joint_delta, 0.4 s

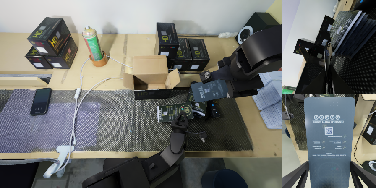R joints -94 57 116 -121 -62 23 77, 433 -268 284, 13 -21 -97, 99 6 12, 73. L joints 3 12 -66 48 -65 42 -33, 415 -187 64, 94 -34 -8, -21 -37 -90, 6. Torso joints 14. Base. Camera 218 26 624, 48 -3 -88, -3 -100 2

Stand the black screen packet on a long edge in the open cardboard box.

R500500500500500500500460 L484428498653403482410494 B500500500
